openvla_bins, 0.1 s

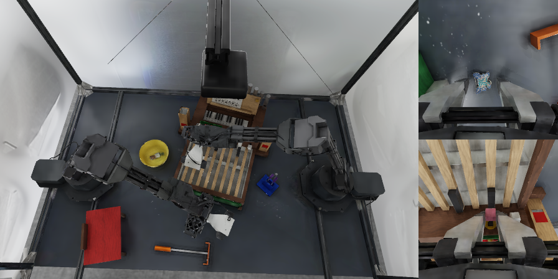R -21 -9 1000, 4 9 100, -96 -26 6, 14. L -40 291 948, 0 44 90, -42 81 -40, 44. Camera 998, 2 -43 -90

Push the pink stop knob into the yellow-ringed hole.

128 126 129 127 134 126 0 128 128 128 128 128 128 184
